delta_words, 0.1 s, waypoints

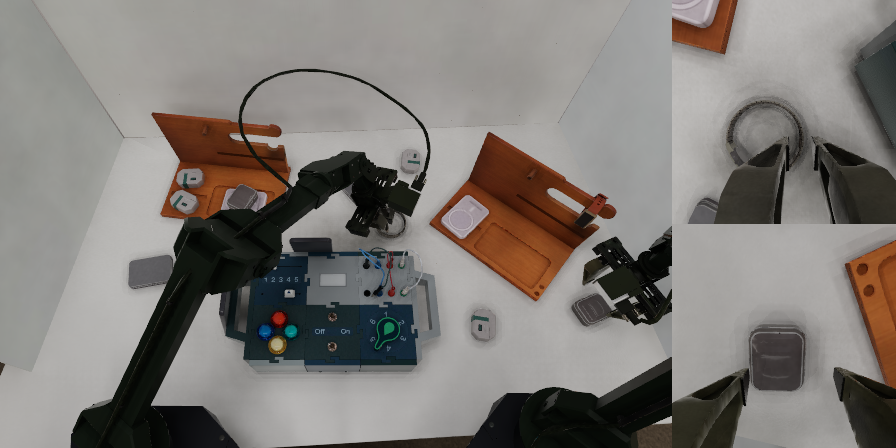R 491 804 253, -12 99 -5, -40 0 92, 61. L 89 816 418, 35 93 -12, -45 6 -89, 14. Camera 871, -2 89 46, 100 2 0

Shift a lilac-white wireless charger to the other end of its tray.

R left 65 up 5 away 35 ccw 3 tipright 1 close 1 L left 62 up 13 away 19 ccw 5 tipleft 3 open 1
